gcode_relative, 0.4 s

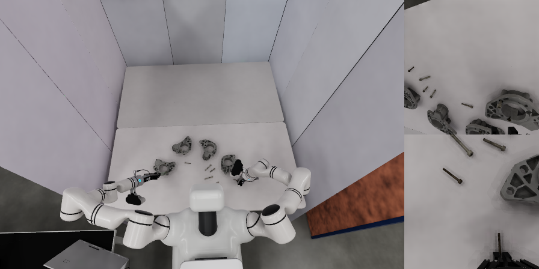R 311 -212 12, 9 19 -98, 90 -44 0, 6. L 326 270 143, 47 -48 -74, 26 88 -40, 19. Camera -110 17 1386, 48 -1 -88, -3 -100 -1

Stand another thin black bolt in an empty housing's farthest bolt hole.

T1 G91 G1 X-1.6 Y-2.6 Z6.4 A0.8 B-0.6 C-0.6 S18.8
T2 G91 G1 X0.0 Y0.0 Z0.0 A0.0 B0.0 C0.0 S19.8
